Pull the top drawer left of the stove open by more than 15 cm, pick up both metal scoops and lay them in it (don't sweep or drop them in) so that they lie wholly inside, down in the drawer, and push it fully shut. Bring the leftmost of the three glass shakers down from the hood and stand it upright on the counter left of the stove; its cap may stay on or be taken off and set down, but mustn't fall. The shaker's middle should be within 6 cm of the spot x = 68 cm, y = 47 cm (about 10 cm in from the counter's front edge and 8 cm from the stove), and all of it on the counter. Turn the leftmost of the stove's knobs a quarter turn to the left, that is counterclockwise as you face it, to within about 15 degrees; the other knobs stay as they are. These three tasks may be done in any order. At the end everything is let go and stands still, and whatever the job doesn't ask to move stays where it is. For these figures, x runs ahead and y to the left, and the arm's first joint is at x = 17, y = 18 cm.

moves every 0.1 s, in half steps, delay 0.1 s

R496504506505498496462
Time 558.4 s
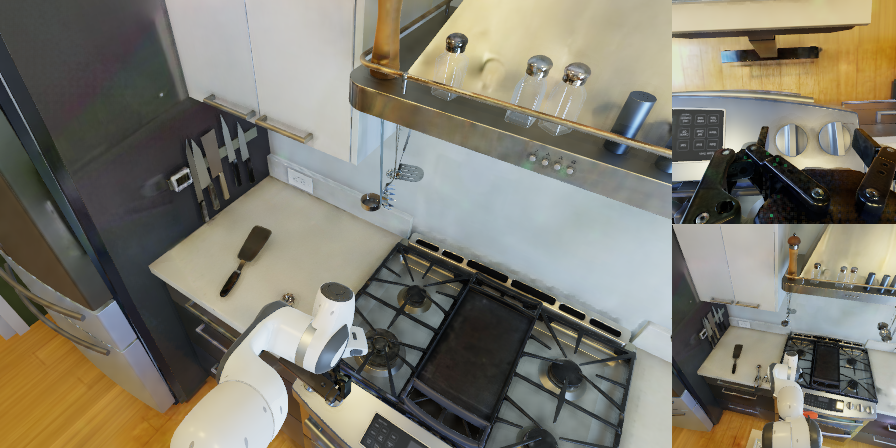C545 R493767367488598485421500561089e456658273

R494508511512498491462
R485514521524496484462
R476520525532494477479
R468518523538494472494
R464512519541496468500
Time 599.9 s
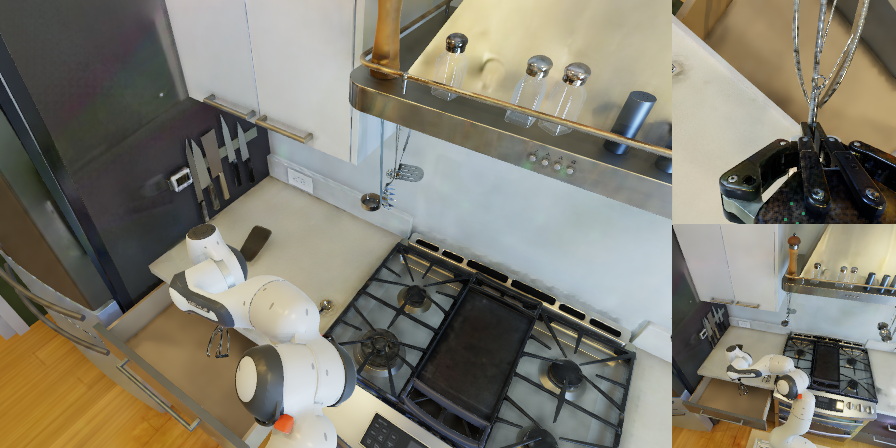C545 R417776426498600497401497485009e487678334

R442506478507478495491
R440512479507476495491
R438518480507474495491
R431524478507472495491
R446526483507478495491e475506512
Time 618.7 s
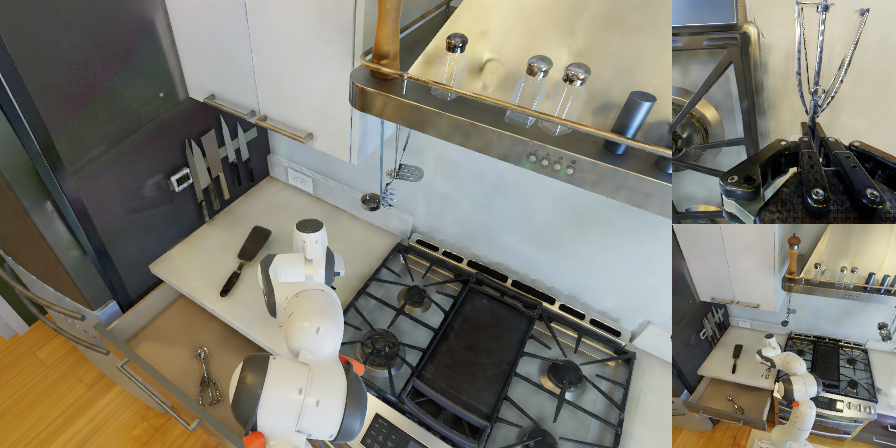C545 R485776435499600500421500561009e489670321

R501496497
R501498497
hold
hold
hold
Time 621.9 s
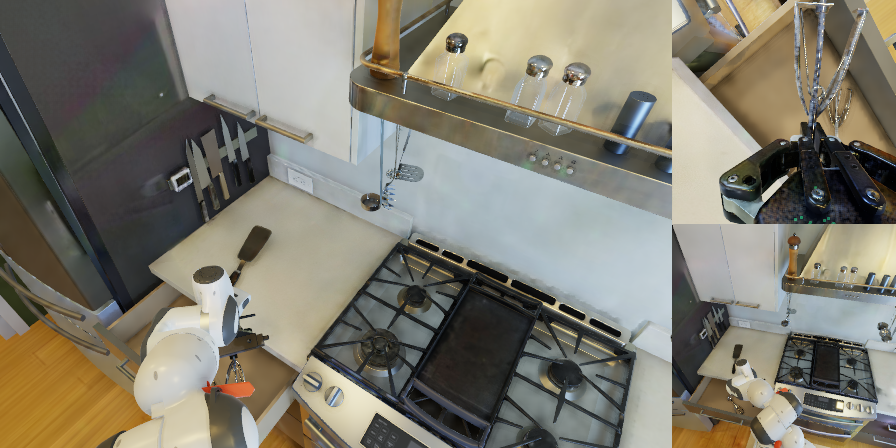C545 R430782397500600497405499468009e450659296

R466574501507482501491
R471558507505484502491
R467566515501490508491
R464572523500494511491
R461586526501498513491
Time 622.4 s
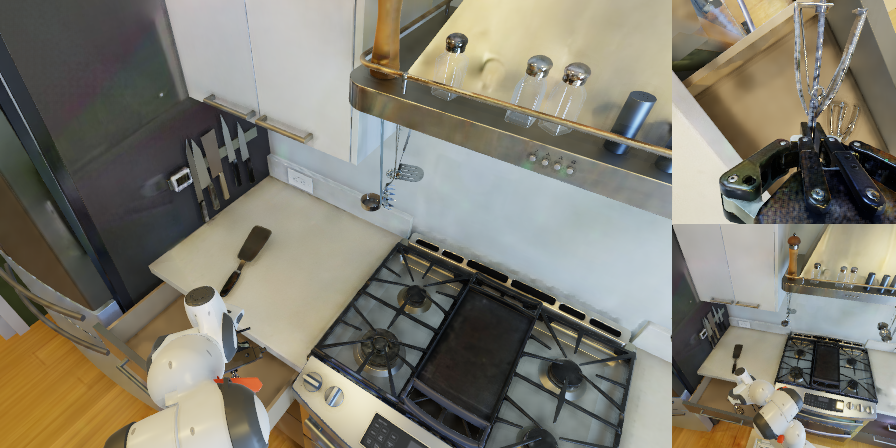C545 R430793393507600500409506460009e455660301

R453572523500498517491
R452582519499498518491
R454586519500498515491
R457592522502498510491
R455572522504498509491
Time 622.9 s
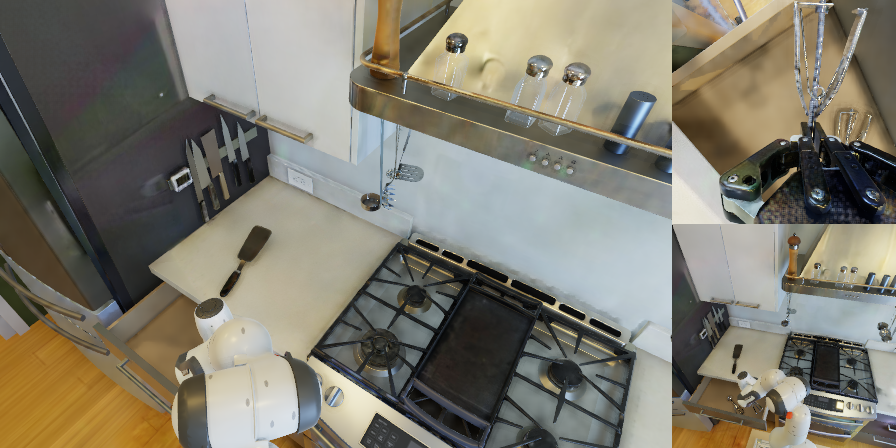C545 R430807394504600499408503460009e472665317

R455578522503498507491
R458584525503498507491
R462590524502498506491
R461580522502498506491
R460576518502498506491
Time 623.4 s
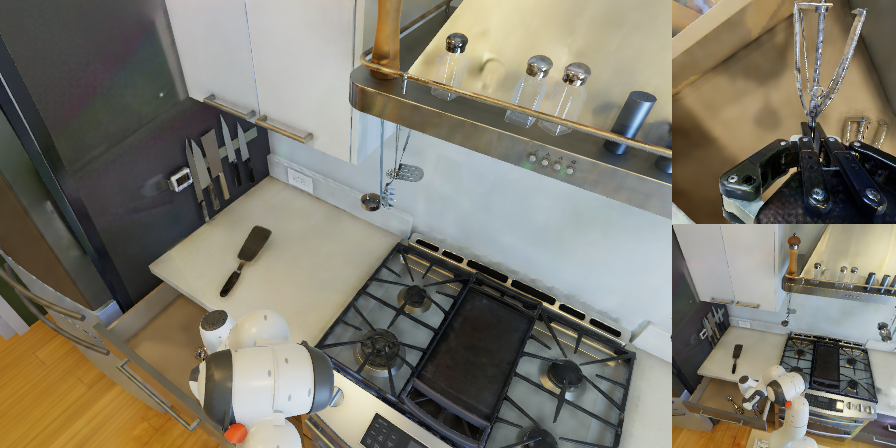C545 R429820394503600499408502460009e476672328

R462570517502498506491
R464562517502498506491
R465556516504498505491
R465548516504498505491
R467544513
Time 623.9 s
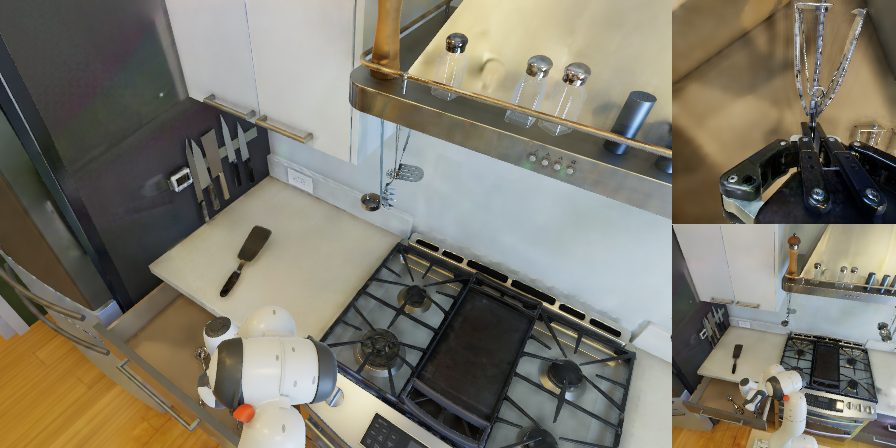C545 R429829395502600498408501460009e477678336

R467542513
R468540511
R468542511
R467542509
R467538509
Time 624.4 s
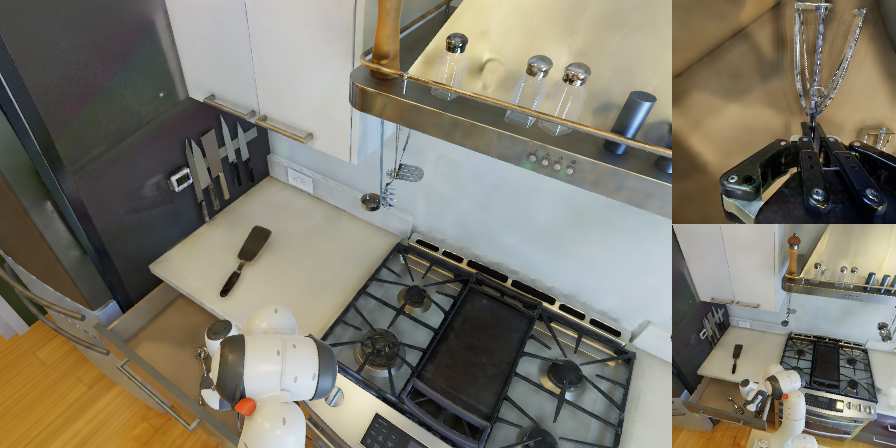C545 R429833395502600499408501460009e477680338

R467532509
R467528509
R469524508
R469524508
R471524507
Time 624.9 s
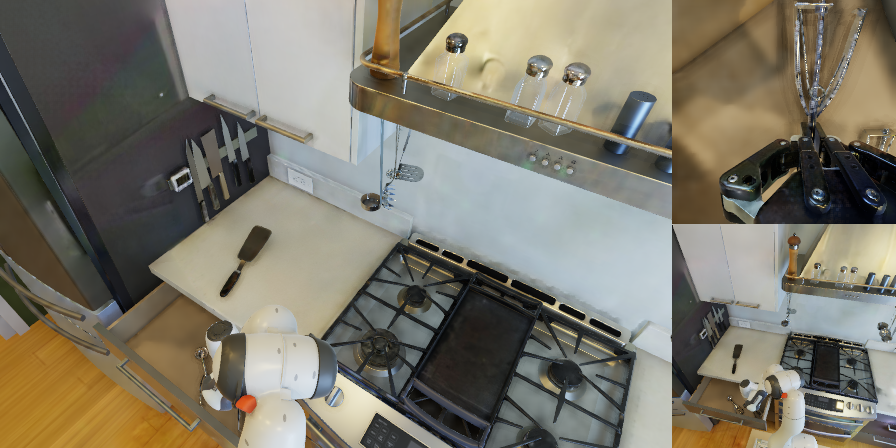C545 R428834396501600499408501460009e477682340

R472522505
R480518504
R491510504
R500502504
R505496502
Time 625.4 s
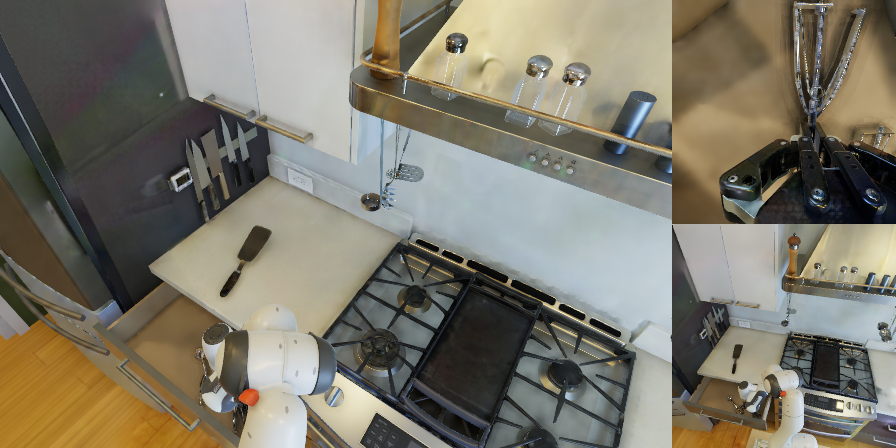C545 R424838396500600499409499459009e476685343

R504494500
R504494499
R505494496
R505494496
R505494496
R505494496
R505494496
R505494496
R505494496500500500526
R505494496500500500526
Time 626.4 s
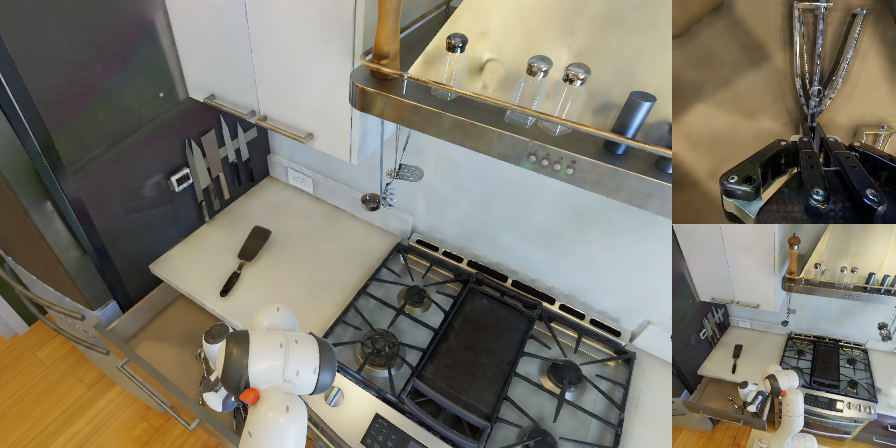C545 R424838397500600500409499459009e477685343

R503494497500500500526
R502496495499500498515
R500498496
R499500496
hold
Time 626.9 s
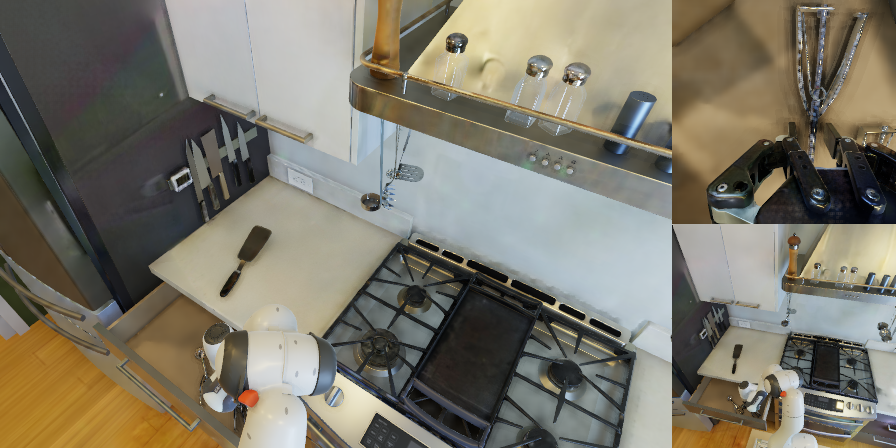C545 R425837397500600500409500459035e477684342

hold
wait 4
R500478500
R498452501
R499404503
R504366500
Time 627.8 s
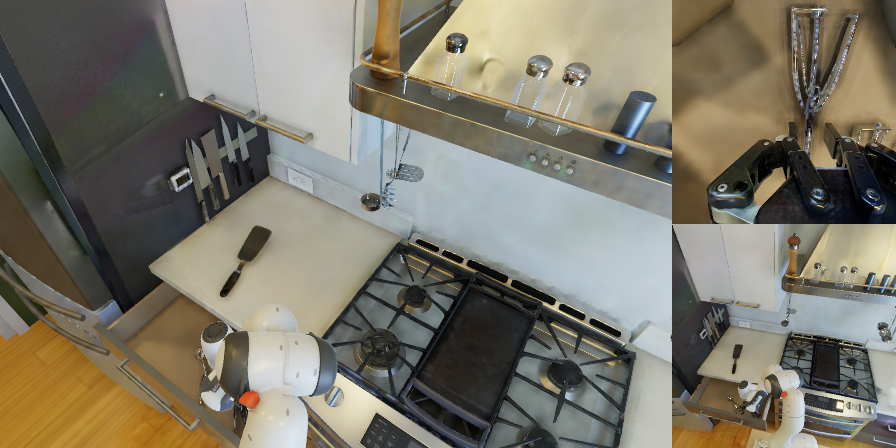C545 R424834397500600500408500460035e477682340

R510338494504506499500
R514328488509512496500
R514330475515522494500
R512346471518526491500
R518386475516520487500
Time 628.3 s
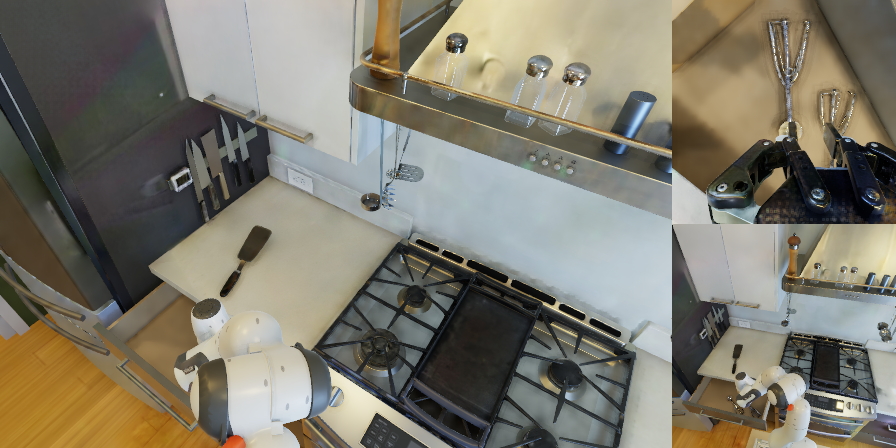C545 R419806396495600501405495470035e472667320

R507412469521526483465
R488424464526534485465
R461440457530538488466
R445450455532538489482
R451460468529534493500e426516375
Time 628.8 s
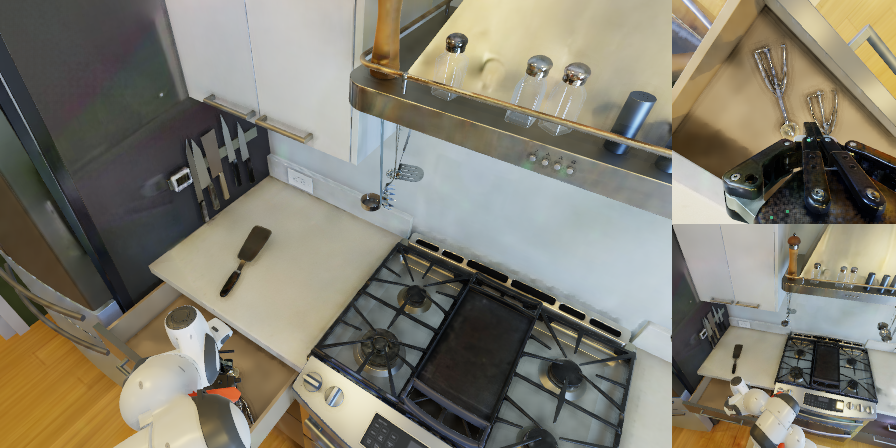C545 R416794386502600508400503491001e447660291

R446470468528534495500e442520392
R439478466528536500500
R438482473525532503500
R429482468527532502500
R425480463529534501500
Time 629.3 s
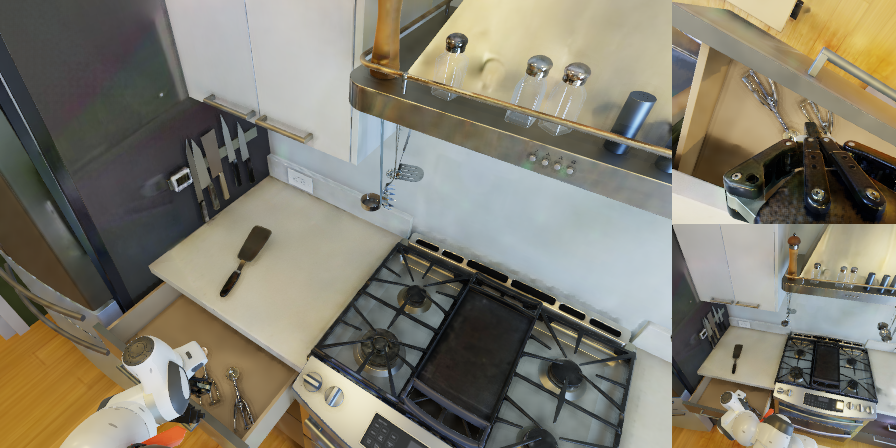C545 R408794375511598518401508515000e436663273

R428476471527530502500
R426476465529530501500
R422476460529532501500
R427476463526528500500
R422490462524528501500
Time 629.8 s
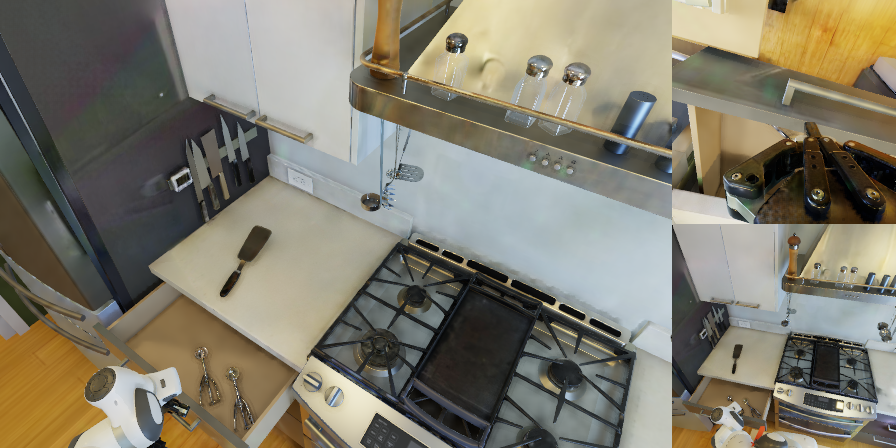C545 R398796364518595527408507539000e428670258

R417502464524528501500
R414510468523528504500
R424530483519520503500
R438546501515512505500
R450562514510506504500
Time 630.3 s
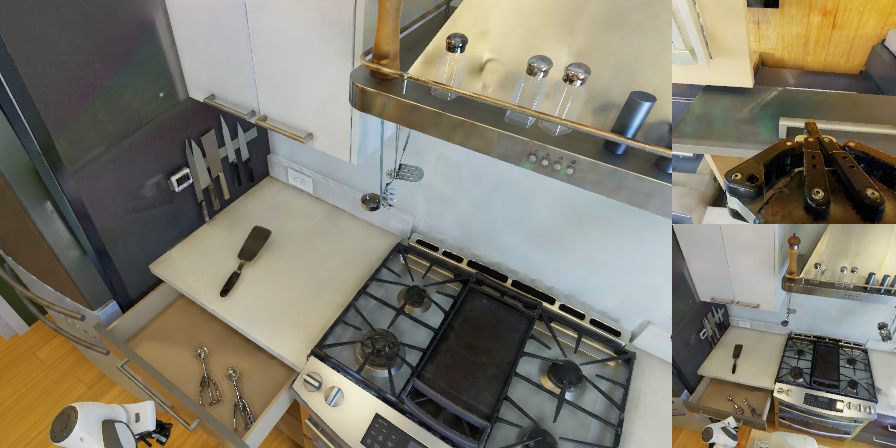C545 R392803356526591532416505554000e421679248

R451546522507502508500
R448550525506498510500
R443552525505496513500
R440564522505494513500
R440550522504494511500
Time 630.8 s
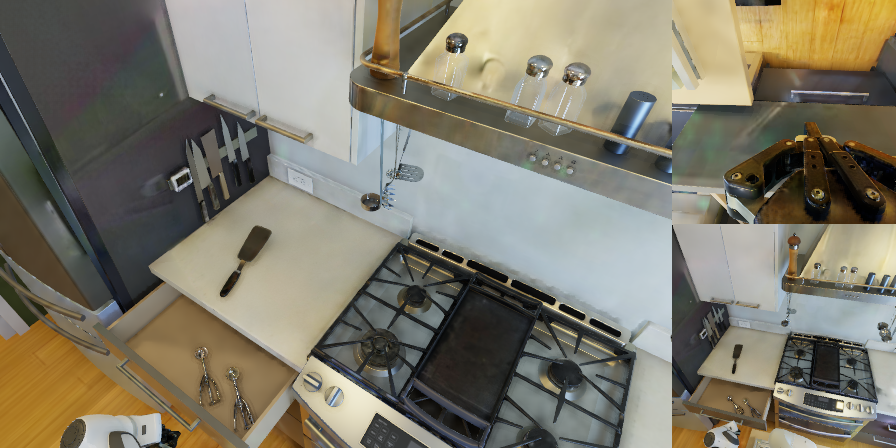C545 R393817356529590532419505558000e411685252

R448522536506492510500
R451494550506492510500
R453480555507490512500
R453476554505488513500
R451476550505488513500
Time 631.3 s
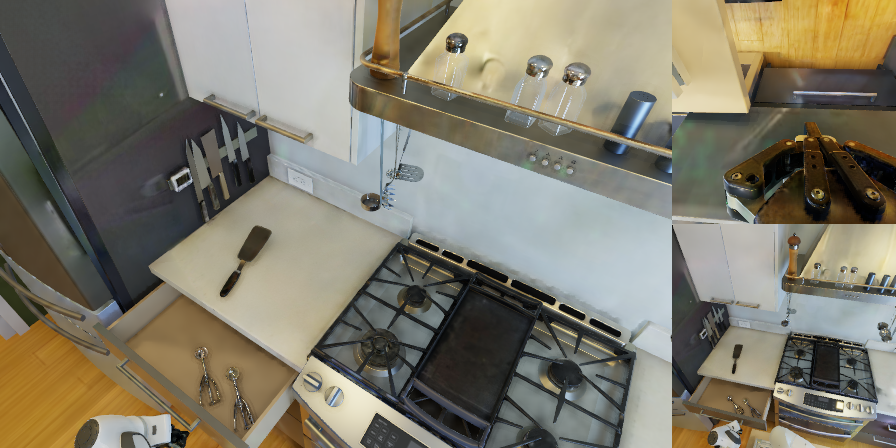C545 R397824360531590532420506560000e405689258

R449478544503488514500
R448480542503488514500
R451478543505490513500
R455476550505490513500
R458474556505490513500
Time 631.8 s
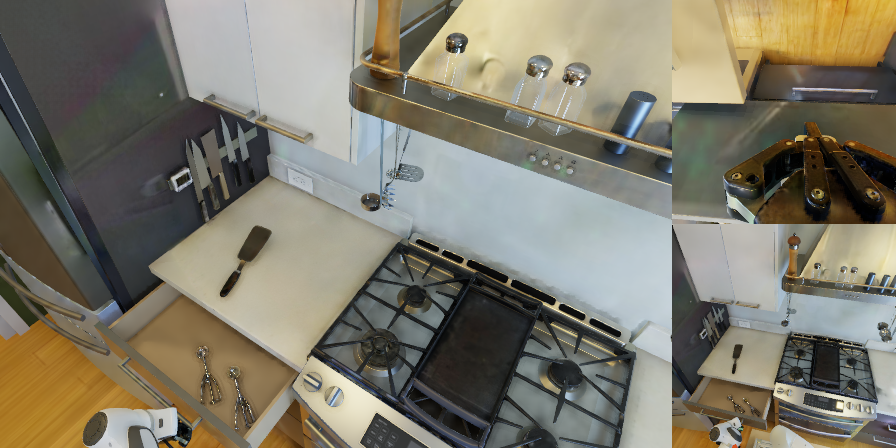C545 R399825364530590532420506559000e404689262

R466474565503490514500
R471474574503490514500
R480474585503490514500
R485472592503492514500
R491472601503492514500
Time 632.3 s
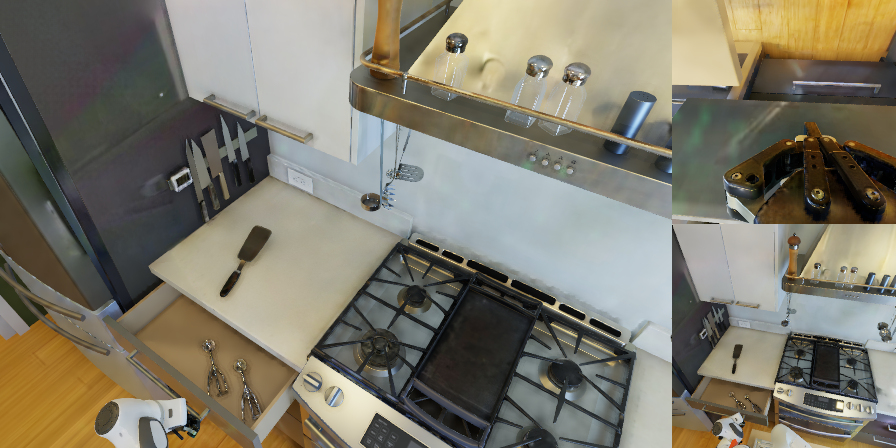C545 R404825371531589533419506559000e402689268

R496470607504492516500
R497470611504492516500
R486468594504492516500
R484466595504492516500
R483464597505490517500
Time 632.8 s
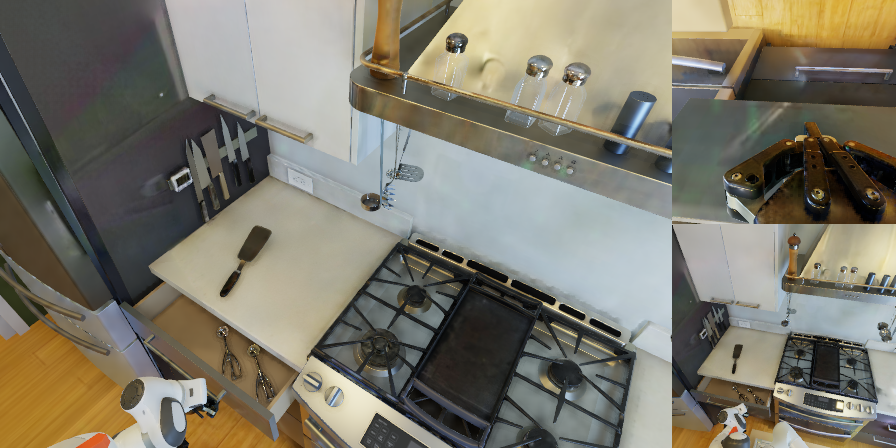C545 R414826384532589532420508559000e400690281

R486464605507490517500
R479464592507490517500
R484460601507492517500
R489458608509492516500
R494456619509490516500
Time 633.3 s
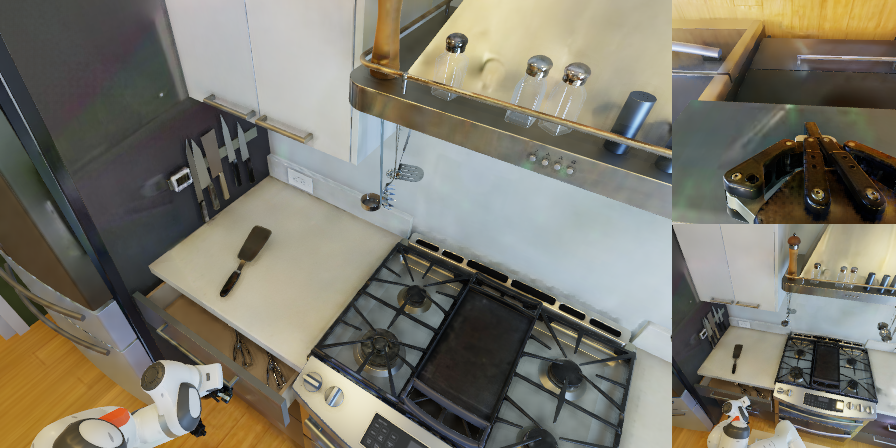C545 R422827394531590531420508559000e400691293

R487454607509490516500
R489452612510490513500
R486450611510490513500
R481450603512490513500
R477450600512490513500
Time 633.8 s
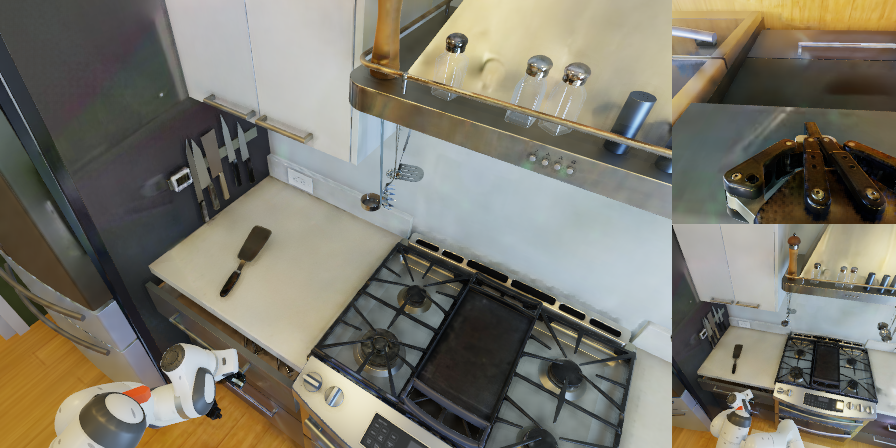C545 R429828405530591529420508559000e403691304

R476450596512490513500
R471448589513490510500
R468448586513488510500
R466446582513488510500
R464446577513488510500
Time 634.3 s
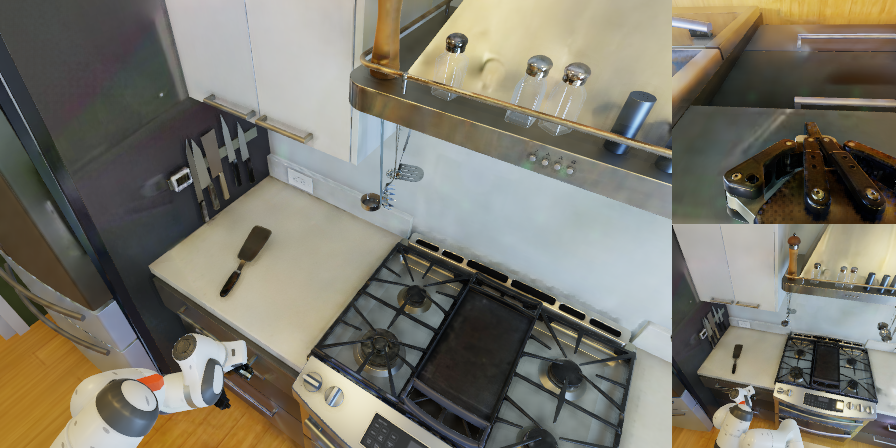C545 R433828411529591528420507560000e405692311

R464446577514488509500
R464444577514488509500
R463444575514488509500
R463444575514490507500
R463444575514490507500
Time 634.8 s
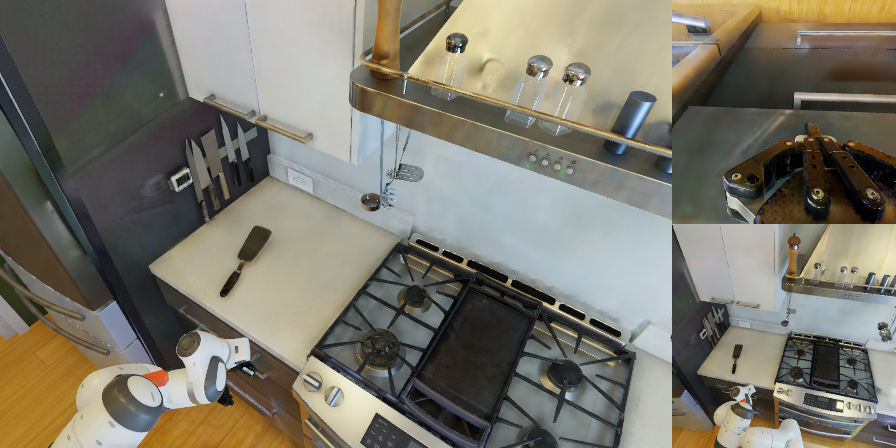C545 R435829413528592528420507559000e406692313

R463442573514490507500
R463442573514488507500
R463442575514488507500
R463442573514488507500
R461442574514490507500
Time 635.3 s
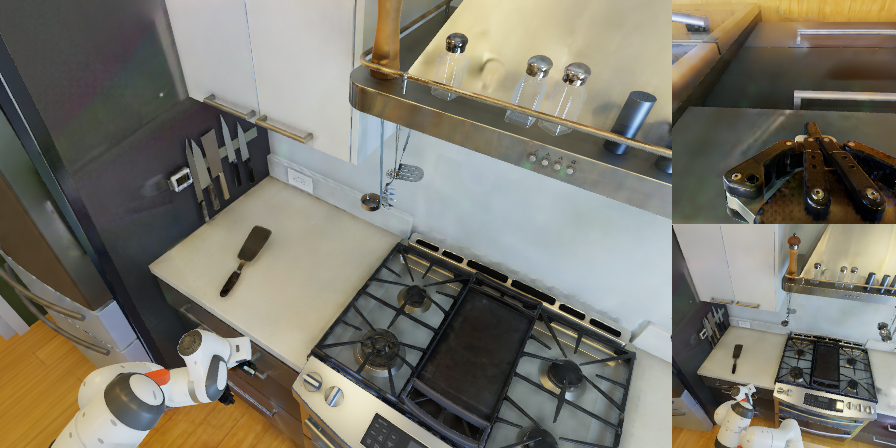C545 R435829414528592528420506559000e406692314

R460442572514490507500
R459442570514490507500
R459442570514488507500
R459442570514488507500
R465446564514490507500
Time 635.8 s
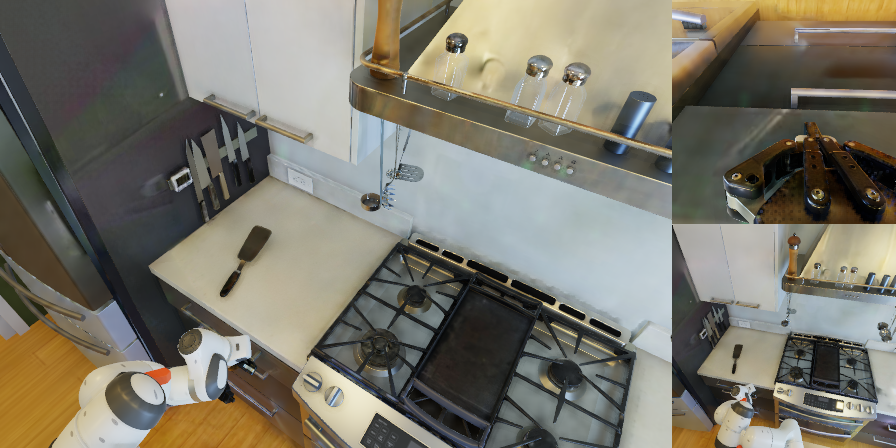C545 R434828416528592529419505559000e406692314

R471452552511492506500
R480458540509494505500
R486468525506496504500
R492480512
R495484509
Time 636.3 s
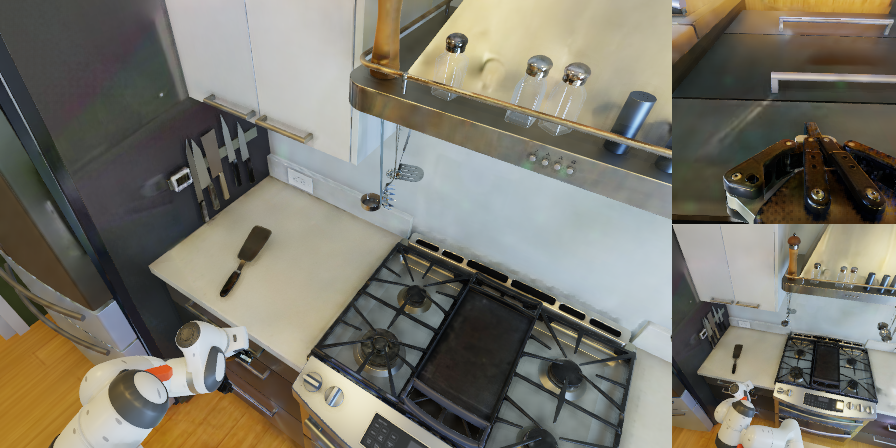C545 R430823422524591534417501556000e408691315

R499488507
R502492506
R503494503
R505498502
R507498501
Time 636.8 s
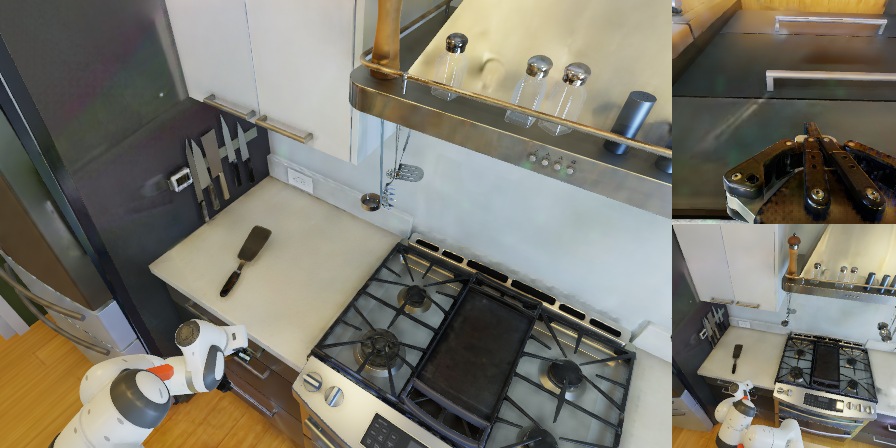C545 R429822423523591535417500556000e408690314

R505498502
R505498502
R505498502
R505498502
R505498502
R505498502
R505498502
R493498481
R480498461
R477468438503500497540
R478440412507502495540
R501406411509504494540
R525384417510504494540
R547374429510506494540
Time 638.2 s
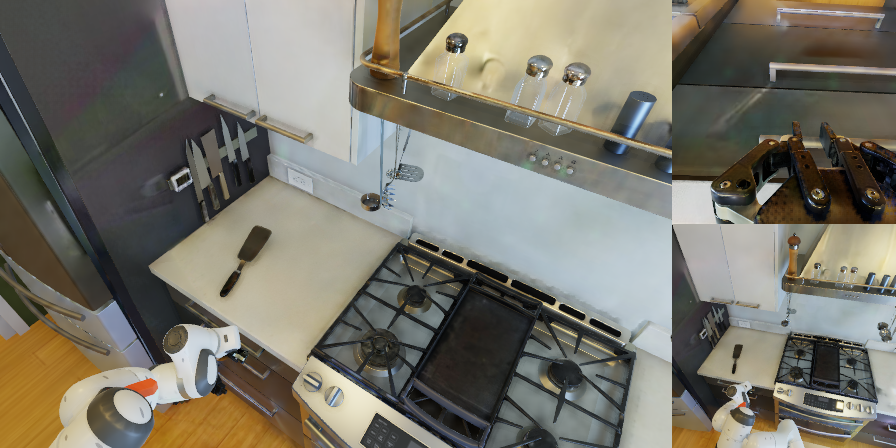C545 R428810419526587541416500554033e406686303

R558376434507506495536
R560380439507506495523
R557384443507506495511
R554384446508504493500
R553382449509502490500
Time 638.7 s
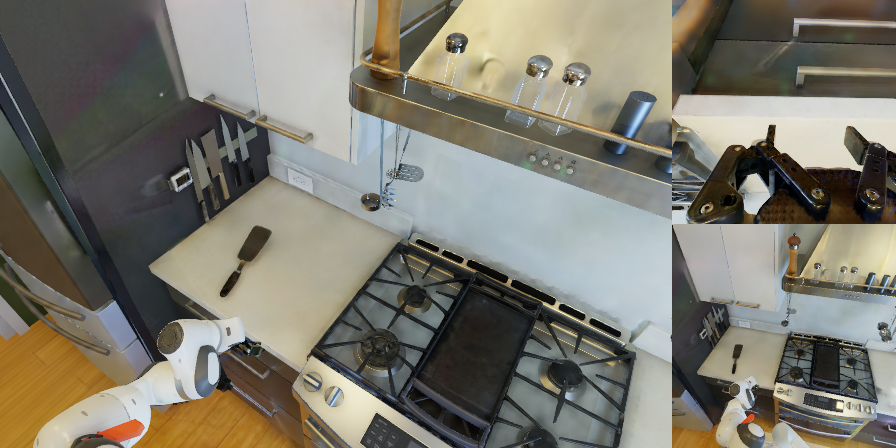C545 R440782413531582549417498555075e411678281

R555374454510502487500
R561364458513502484500
R563356459516504481500
R563352458518504480500
R562352456518504480500
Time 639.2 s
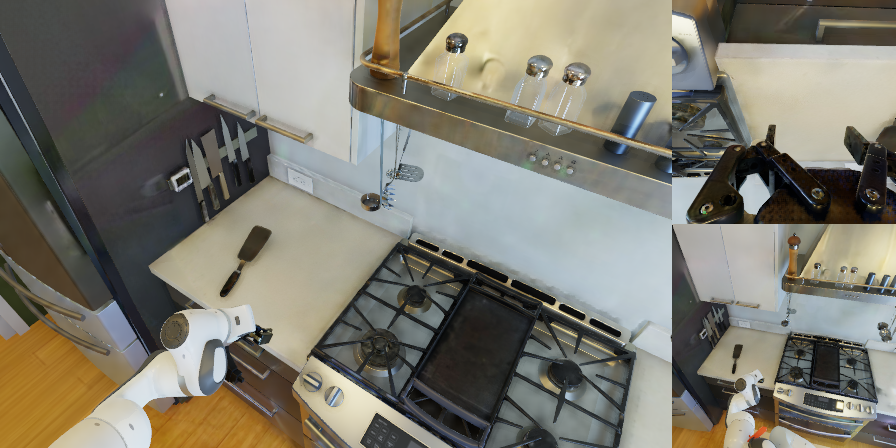C545 R451758411532577555416497554075e416676266

R560352452516504481500
R559354453516504481500
R557356454515504483500
R555358454515504483500
R551358456514504486500
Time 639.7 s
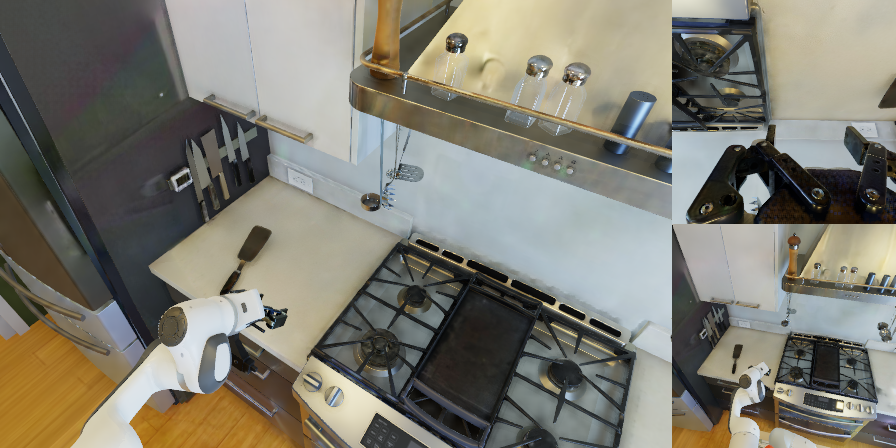C545 R465730408540567563416498555075e415681254

R548358457514502486500
R543358461514502488500
R542358464513502488500
R542360464513502488500
R543360468513502488500
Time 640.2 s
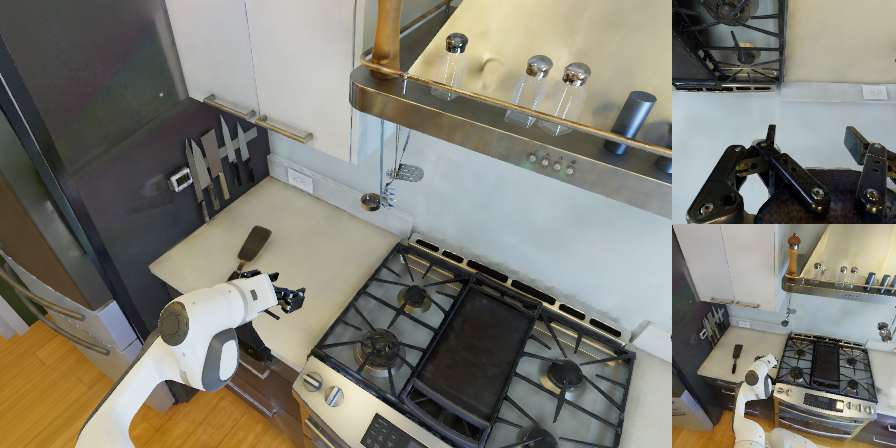C545 R477702404545557569417499555075e415684248

R546358469513502488500
R544360470511502489500
R542360470511502489500
R541360473512502491500
R539362478512502491500
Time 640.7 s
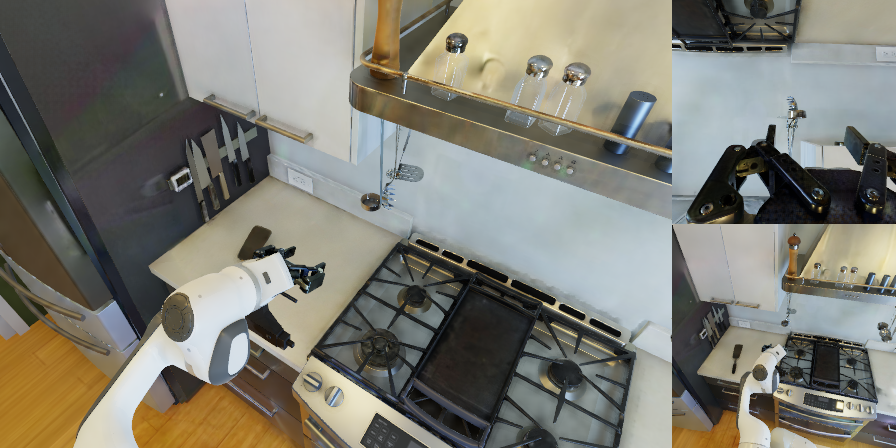C545 R491671399550544575417500556075e417682249

R539364484510500492500
R539366491510498492500
R542366498509498494500
R544366502509496494500
R543364506510496494500
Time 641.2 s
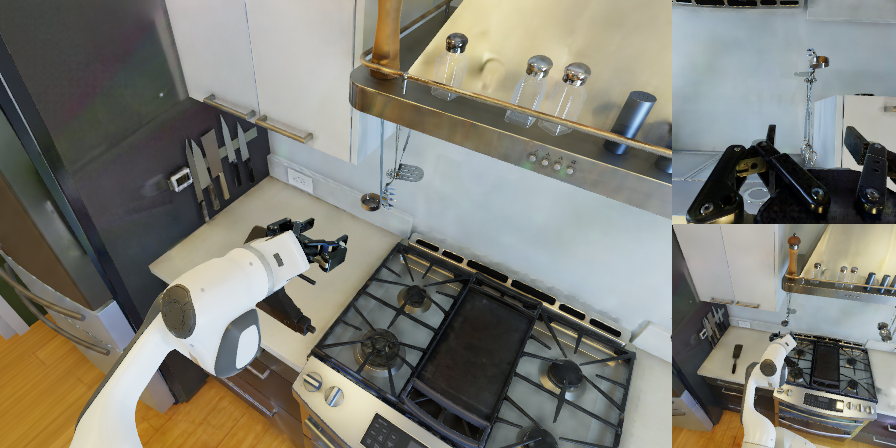C545 R503644393554532577418501557075e419679252

R542362507510496494500
R540360508510496494500
R540358510512496493500
R539356510512494493500
R539356510512494493500
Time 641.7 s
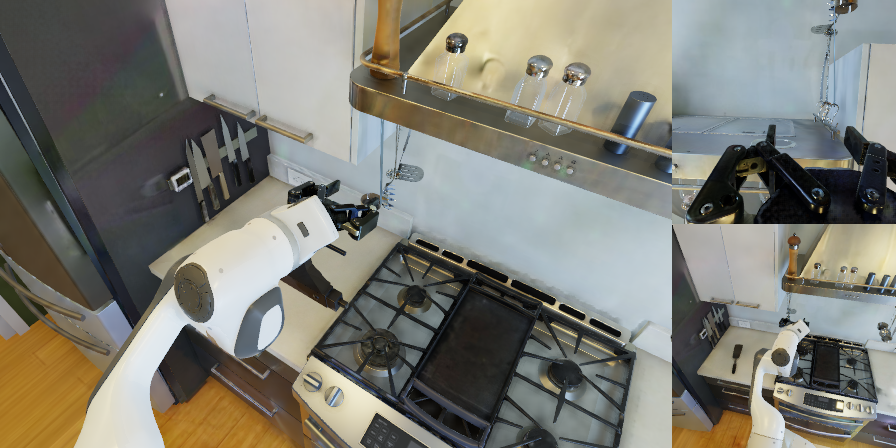C545 R514620390556523579418501558075e426672257

R539354512512494493500
R538354515513494495500
R541356527511494496500
R545360538509492496500
R554374565506492498500
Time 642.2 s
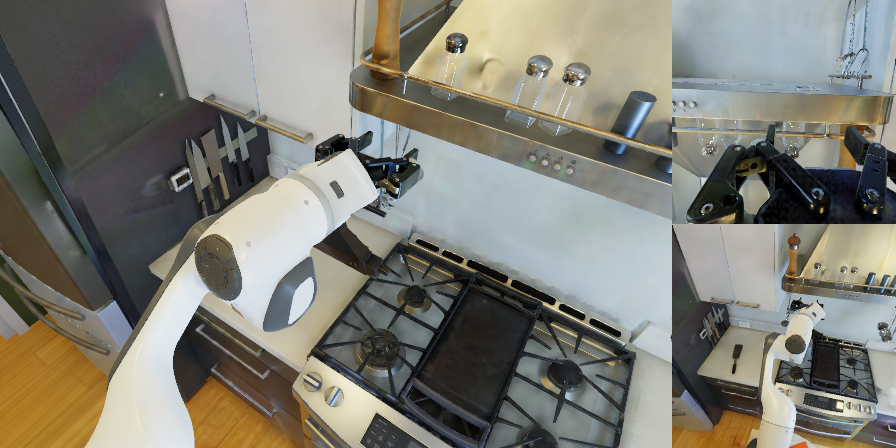C545 R526593387558511581419500558075e438664265

R562386589504492499500
R550418598501492502500
R534444594501492502500
R513464581500492504500
R493476563500492504500
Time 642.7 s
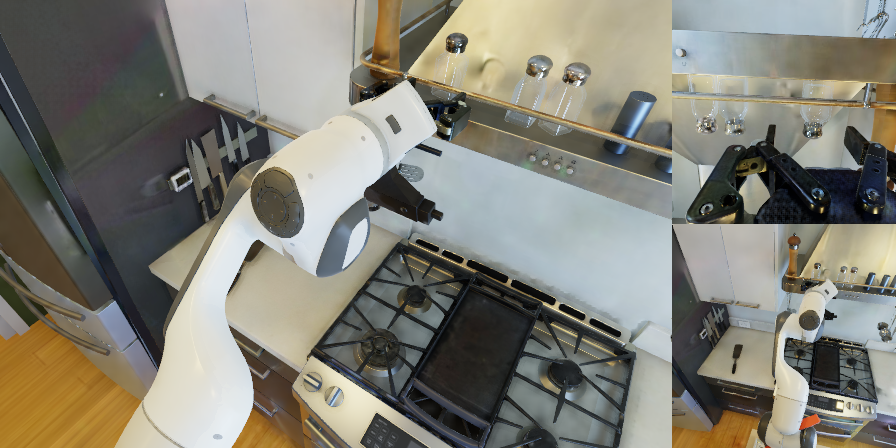C545 R542577397558508581419502558075e454658279

R479482549500492506500
R471486542500494506500
R470490538500494506500
R470492538501494508500
R473494539501494508500
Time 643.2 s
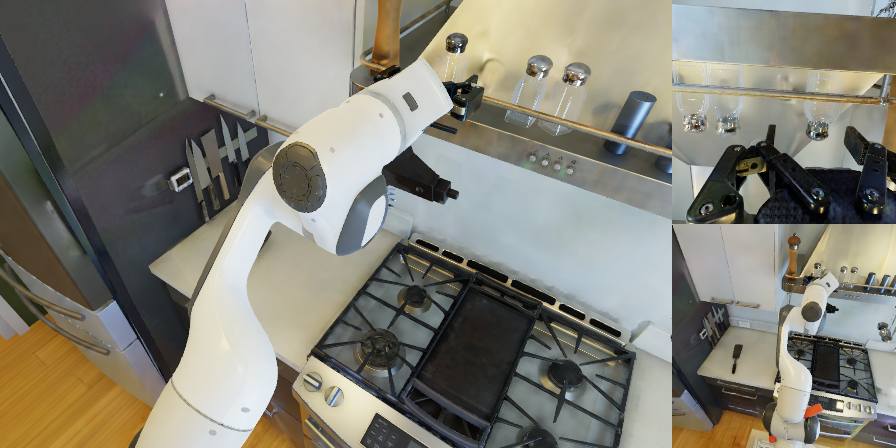C545 R546574403558507581419504558075e461657286

R474496538502494510500
R473496535502494510500
R469498530504494509500
R465498527504494509500
R462500524504494509500
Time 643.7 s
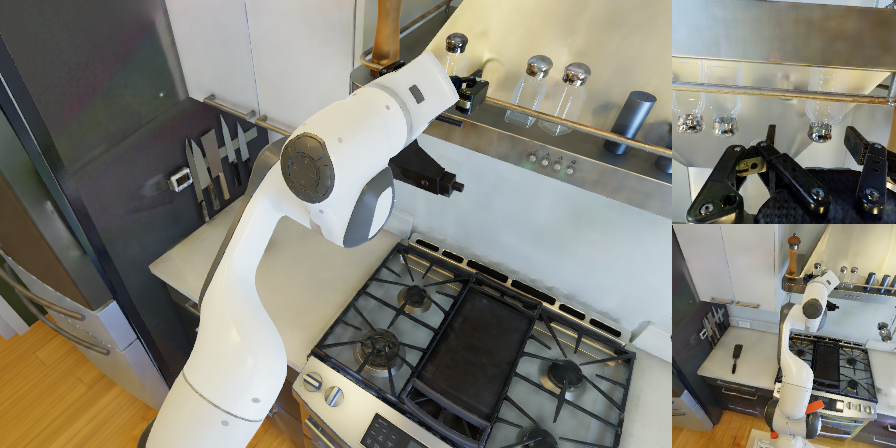C545 R547574405558507581419504558075e463657288

R460500523504494509500
R460500523504494509500
R467500520501494508500
R478502511500496504500
R493500503
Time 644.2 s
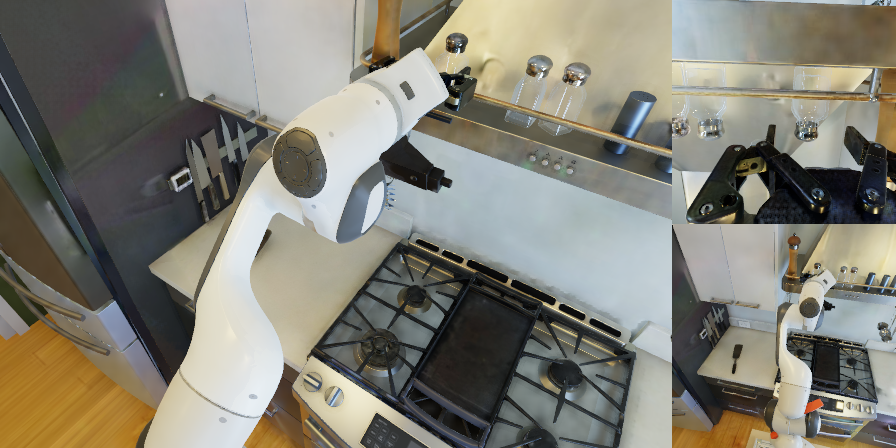C545 R543573408556508582417500556075e463657289

hold
hold
hold
hold
hold
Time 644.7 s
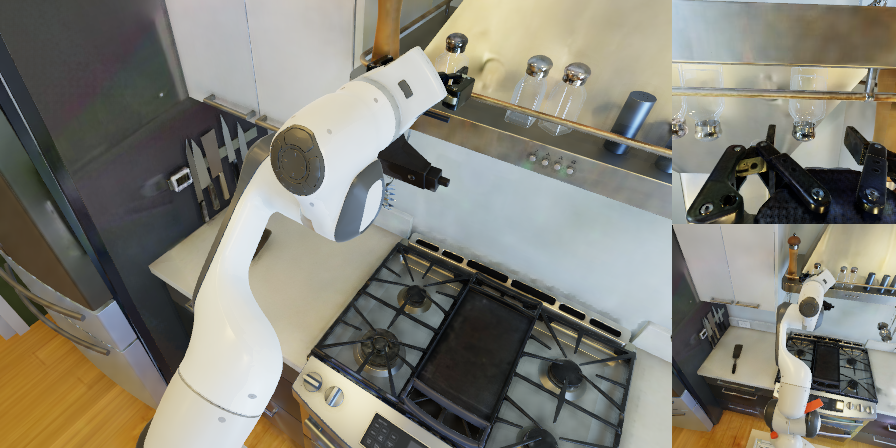C545 R543574408556509583417500556075e463657289

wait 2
R504502511
R511504522
R523506540
R536508557
R539506560
R539502555
R530496542
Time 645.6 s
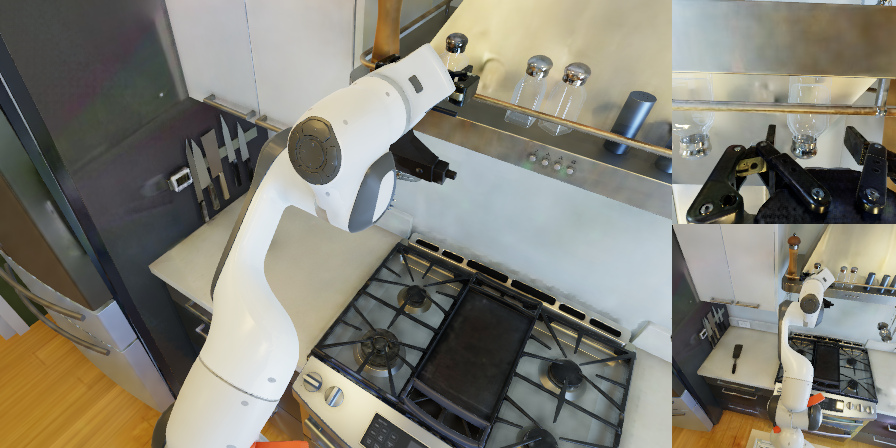C545 R547576415555510583417500555075e468658294

R521492530
R512490519
R505490513
R499492509
R498494505
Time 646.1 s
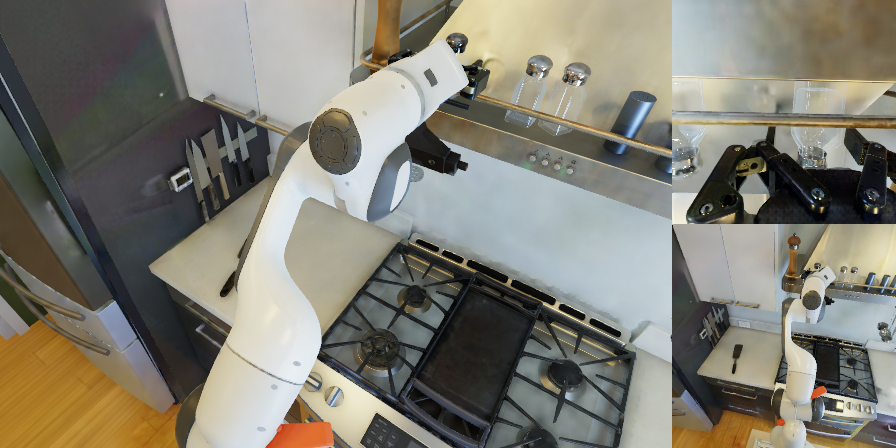C545 R551576420555509583417500555075e474659299

R495496504
R497498503
R497500503
R497502503
R497502503
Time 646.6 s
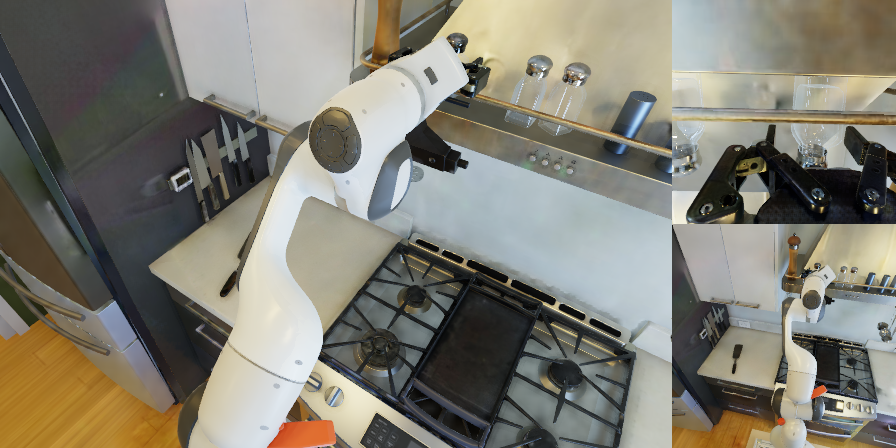C545 R551575420555509583417500555075e474659300

hold
hold
R500500500500500500494
R500500500500500500494
R500500500500500500494
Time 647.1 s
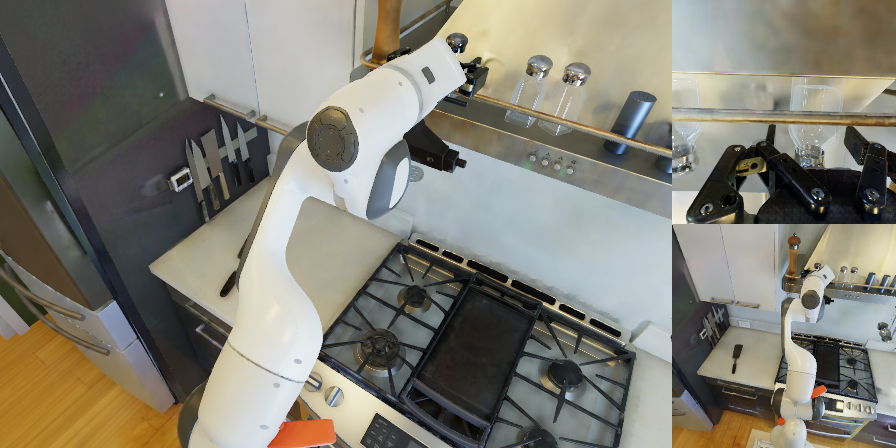C545 R551576421555509583417500556073e474659300

hold
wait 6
R500500500500500500495
R500500500500500500495
R500500500500500500495
hold
